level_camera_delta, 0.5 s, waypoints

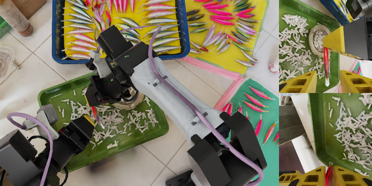R -123 639 128, -64 70 -32, 66 71 24, 10. L -137 611 69, 40 59 70, 61 -74 28, 29. Camera 768, 0 97 23, 100 0 0

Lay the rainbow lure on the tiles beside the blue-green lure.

R494495505502502504490 L500500500500500500500
